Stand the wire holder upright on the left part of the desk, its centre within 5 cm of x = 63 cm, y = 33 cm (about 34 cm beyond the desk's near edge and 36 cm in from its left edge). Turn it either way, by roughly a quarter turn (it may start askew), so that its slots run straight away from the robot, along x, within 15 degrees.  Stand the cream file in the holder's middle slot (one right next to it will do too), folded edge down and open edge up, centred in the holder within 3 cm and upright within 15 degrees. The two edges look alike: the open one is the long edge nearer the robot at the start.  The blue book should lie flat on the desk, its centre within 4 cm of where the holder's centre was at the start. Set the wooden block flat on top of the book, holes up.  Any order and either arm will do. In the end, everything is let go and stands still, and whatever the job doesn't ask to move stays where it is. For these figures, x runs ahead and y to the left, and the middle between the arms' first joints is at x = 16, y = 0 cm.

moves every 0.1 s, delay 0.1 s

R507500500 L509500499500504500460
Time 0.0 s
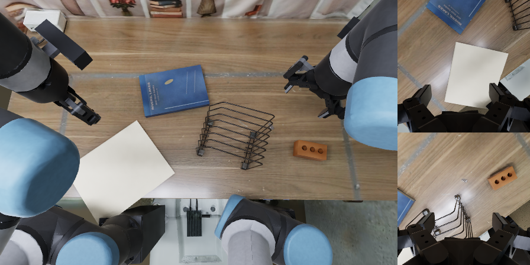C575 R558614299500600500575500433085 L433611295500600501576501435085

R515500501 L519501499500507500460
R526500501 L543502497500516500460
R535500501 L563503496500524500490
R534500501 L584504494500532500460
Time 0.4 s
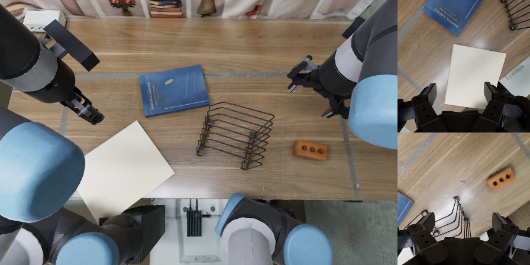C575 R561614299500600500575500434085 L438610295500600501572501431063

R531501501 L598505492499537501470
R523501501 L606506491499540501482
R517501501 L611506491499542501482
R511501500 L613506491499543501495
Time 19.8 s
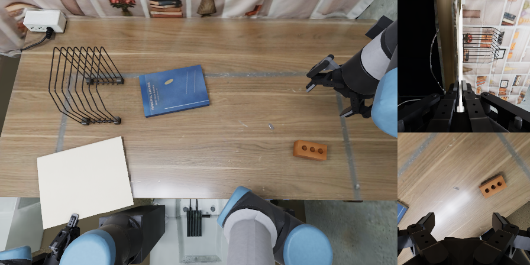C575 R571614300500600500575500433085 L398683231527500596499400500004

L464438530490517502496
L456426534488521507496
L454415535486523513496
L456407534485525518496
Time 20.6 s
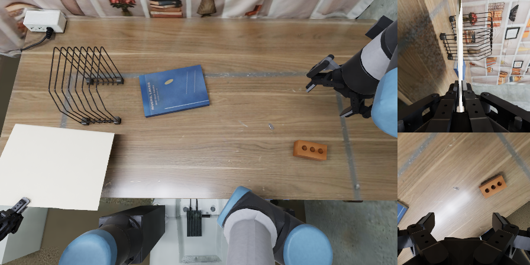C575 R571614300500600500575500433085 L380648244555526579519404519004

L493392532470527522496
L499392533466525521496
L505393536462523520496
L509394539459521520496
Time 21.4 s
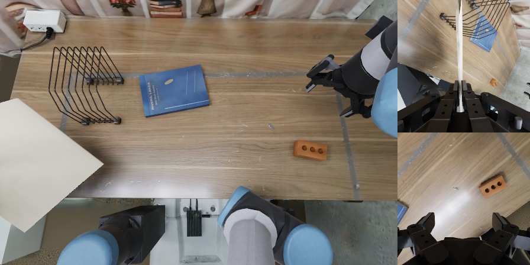C575 R571614300500600500575500433085 L379598263560577520560440552004

L526427578462516527496
L530436585466517528496
L535447591472519526496
L540456595476521525496
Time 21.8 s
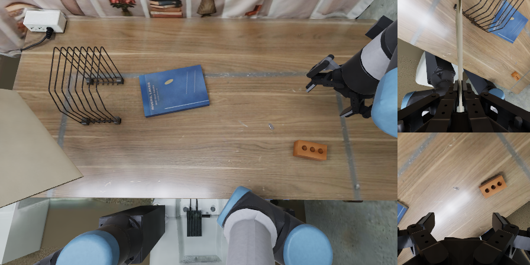C575 R571614300500600500575500433085 L385580281542589485577473558004

L544467598481524521496
L548475599484526518496
L550485599487529513496
L551492599489532509496
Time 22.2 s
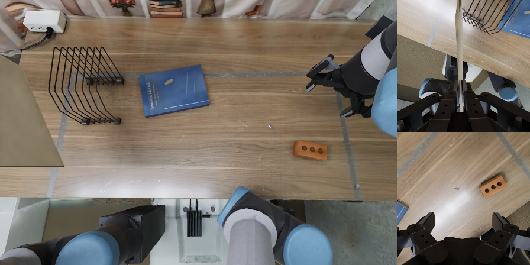C575 R571614300500600500575500433085 L394570304520590463590498544004

L545500590492532503496
L539505582494531499496
L529508565496526496496
L520509550497521495496
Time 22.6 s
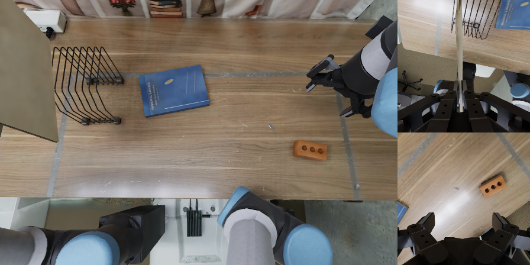C575 R571614300500600500575500433085 L405569326505588453598505520004

L513507534498515495496
L508506523499511496496
L505504514499507497496
L503503508500504498496
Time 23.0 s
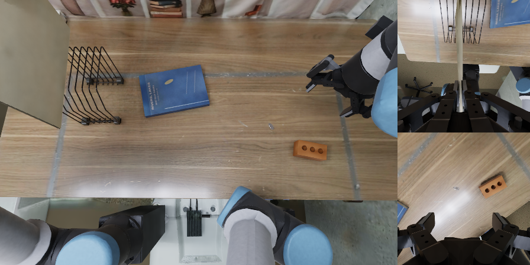C575 R571614300500600500575500433085 L409571335502587450600501506004

L502502505
L501501503
L501501502
hold
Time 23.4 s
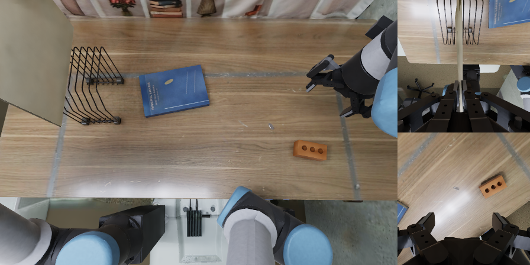C575 R571614300500600500575500433085 L409571337502587450600500503004

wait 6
L500507500
L500513500499500501496
L500521501
L500526501
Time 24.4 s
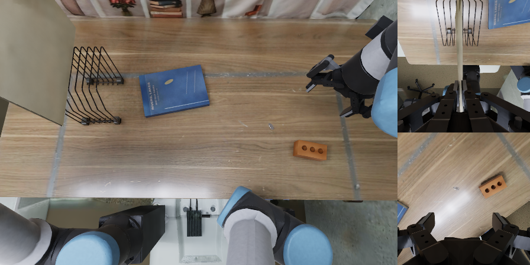C575 R571614300500600500575500433085 L410573337502587450600500503004

L500536502
L499545503
L499563504
L499577505
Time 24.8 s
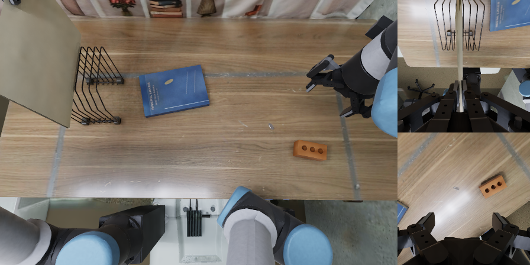C575 R571614300500600500575500433085 L410582338501586450600500503004

L499587506
L499593506
L499586505
L499577504
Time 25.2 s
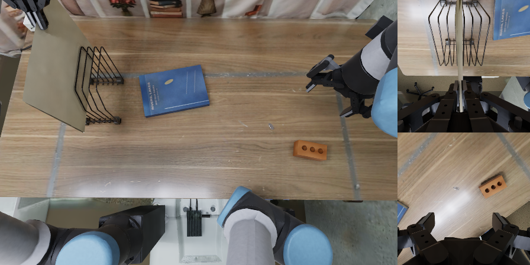C575 R571614300500600500575500433085 L410602340501586449600500503004

L499559502
L498544501
L498530500
L498521499
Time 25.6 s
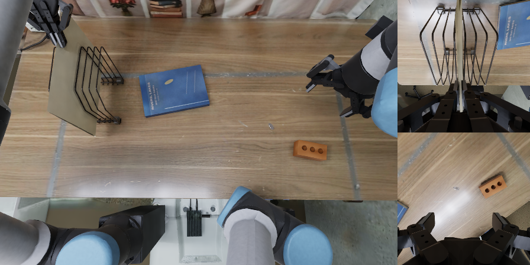C575 R571614300500600500575500433085 L410617342501587450600500503004

L499513499
L499508498
L499505498
L498503498
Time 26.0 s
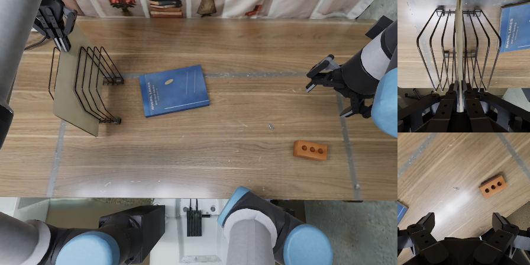C575 R571614300500600500575500433085 L410621342501587450600500503004

L498502499
L499501499
hold
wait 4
R504507497500504500491 L499499500500500500540
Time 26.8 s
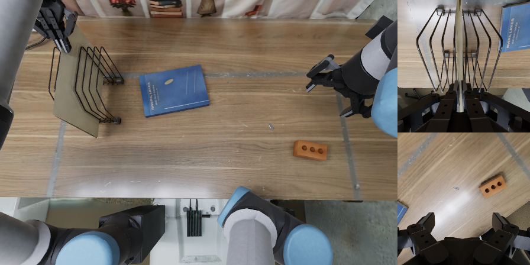C575 R571614300500600500575500433085 L410622341501586450600500503004

R507514495500508500491 L500499500500500500540
R516533488500518500491 L500491500500500500540
R525549482500527500490 L500483500500500500540
R533565476500536500500 L499464502500500500528
